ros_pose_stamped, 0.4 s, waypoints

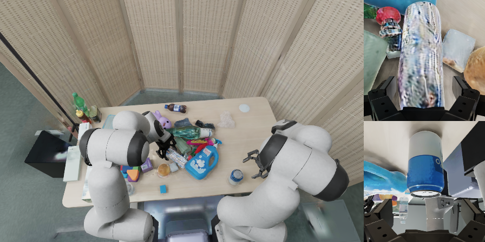R 264 -349 142, -27 79 -54, -95 -32 1, 85. L 409 76 32, -35 -40 -85, -78 63 3, 72. Camera -85 -1 1151, 55 0 -83, -2 -100 -2
right_pose: {position: {x: 0.2638, y: -0.3488, z: 0.1422}, orientation: {x: -0.713, y: 0.514, z: 0.390, w: 0.275}}
right_gripper: {position: 0.0849}
left_pose: {position: {x: 0.4095, y: 0.0757, z: 0.0320}, orientation: {x: 0.417, y: -0.866, z: 0.107, w: 0.256}}
left_gripper: {position: 0.0716}

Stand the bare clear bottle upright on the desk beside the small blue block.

right_pose: {position: {x: 0.2637, y: -0.3487, z: 0.1423}, orientation: {x: -0.713, y: 0.514, z: 0.390, w: 0.276}}
right_gripper: {position: 0.0850}
left_pose: {position: {x: 0.4075, y: 0.0710, z: 0.0279}, orientation: {x: 0.416, y: -0.864, z: 0.123, w: 0.256}}
